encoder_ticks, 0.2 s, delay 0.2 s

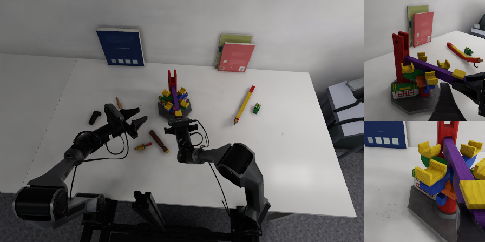R joints 54 115 -53 55 -53 -28, 385 1 117, 94 21 -26, 21 -98 0, 16. L joints 1 72 -29 68 -50 -49, 312 146 240, 68 -71 -18, -71 -70 3, 45. Camera -125 -22 948, 51 1 -86, 5 -100 2
2662,3358,1440,2675,1442,1730,16,2065,2863,1717,2824,1474,1487,45

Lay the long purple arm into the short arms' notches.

2646,3381,1407,2667,1450,1716,0,2065,2863,1717,2824,1474,1487,45
